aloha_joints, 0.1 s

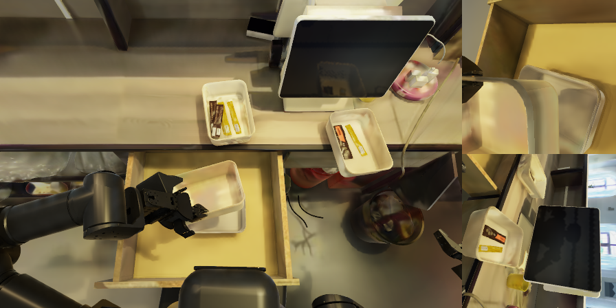R joints 26 -39 -85 -123 -27 61 88, 252 -540 210, 84 46 -28, 48 -88 0, 105. L joints 80 117 93 -138 -69 -60 1, 279 63 68, 2 -59 -81, 97 22 -14, 4. Camera 151 2 867, 37 -3 -93, -1 -100 2
[1.397, 2.049, 1.629, -2.405, -1.211, -1.049, 0.012, 0.04, 0.447, -0.678, -1.486, -2.140, -0.479, 1.070, 1.537, 1.00]

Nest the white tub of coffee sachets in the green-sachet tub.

[1.392, 2.064, 1.606, -2.438, -1.243, -1.046, -0.015, 0.00, 0.447, -0.678, -1.486, -2.140, -0.479, 1.070, 1.537, 1.00]
